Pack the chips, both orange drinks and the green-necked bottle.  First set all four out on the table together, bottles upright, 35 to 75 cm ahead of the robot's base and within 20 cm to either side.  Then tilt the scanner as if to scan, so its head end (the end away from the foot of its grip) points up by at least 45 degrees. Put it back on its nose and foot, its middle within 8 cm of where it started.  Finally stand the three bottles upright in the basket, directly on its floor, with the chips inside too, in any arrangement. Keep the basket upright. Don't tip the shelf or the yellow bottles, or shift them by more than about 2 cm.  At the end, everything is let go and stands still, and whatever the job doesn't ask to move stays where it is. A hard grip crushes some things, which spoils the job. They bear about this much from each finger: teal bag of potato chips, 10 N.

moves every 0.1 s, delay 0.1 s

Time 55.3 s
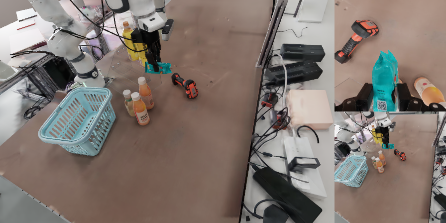C549 R478618417507600499479501402035e368516465

R476489496
R490498498
R497500498
R500500499
hold
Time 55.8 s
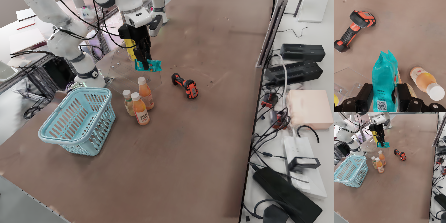C549 R469614416507600499479501402035e358515467

R490501496
R481502494
R461504488
R450505485
R439507482499499500500
R438507481
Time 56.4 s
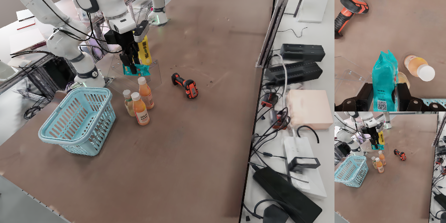C549 R452616411507600499479501402035e347517470

R437508480
R437508479
R438507478
R438507478
R439507476
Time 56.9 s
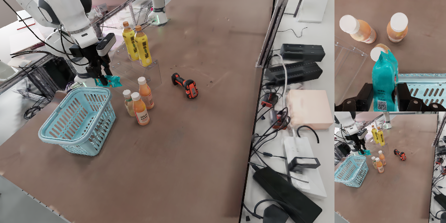C549 R419620400507600499480500402035e327522479

R439508474
R446507469500499500500
R452506466
R469514466
R482522468
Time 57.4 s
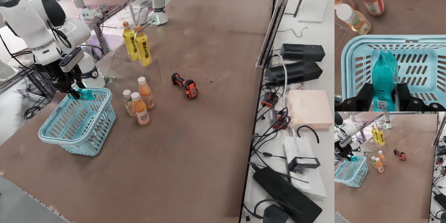C549 R391624385508600499481501402035e322526483

R492543475
R492556479
R494566486
R497565489
R500558493
